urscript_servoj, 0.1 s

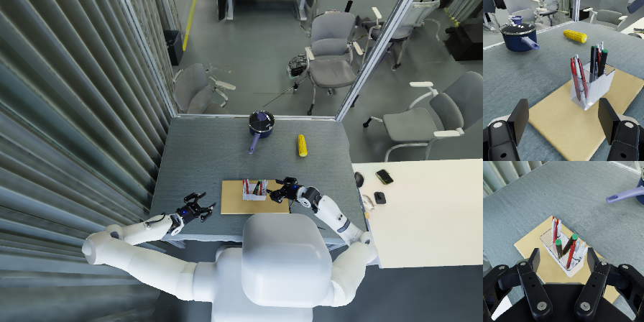R joints -30 -35 41 -114 32 2 56, 404 -73 248, 45 64 -62, 76 -64 -12, 69. L joints -67 73 -121 -117 -23 8 25, 344 224 222, 66 -67 -34, -71 -71 1, 70. Camera 2 47 1259, 47 3 -88, 3 -100 -2
servoj([-0.5201, -0.6192, 0.7095, -1.9911, 0.5672, 0.0344, 0.9741]) # right
rq_move(57) # right
servoj([-1.1778, 1.2711, -2.1179, -2.0366, -0.3960, 0.1341, 0.4405]) # left
rq_move(54) # left

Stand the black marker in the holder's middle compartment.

servoj([-0.5090, -0.6429, 0.6953, -2.0044, 0.5506, 0.0245, 0.9700]) # right
rq_move(53) # right
rq_move(52) # left
